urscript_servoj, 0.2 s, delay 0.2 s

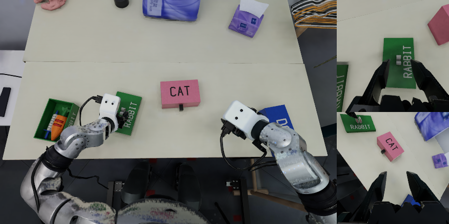R joints -81 -85 54 -23 60 53 35, 315 -124 198, 47 42 -77, 86 -40 31, 43. L joints -18 66 -11 -20 -99 53 41, 292 215 65, 63 -5 -77, -6 -100 2, 45. Camera 146 34 691, 27 2 -96, 19 -98 3
servoj([-1.4074, -1.4827, 0.9436, -0.4046, 1.0429, 0.9262, 0.6155]) # right
rq_move(122) # right
servoj([-0.3157, 1.1567, -0.1863, -0.3554, -1.7350, 0.9172, 0.7239]) # left
rq_move(116) # left

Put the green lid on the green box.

servoj([-0.3133, 1.1123, -0.2204, -0.3209, -1.6433, 0.9026, 0.6812]) # left
rq_move(114) # left
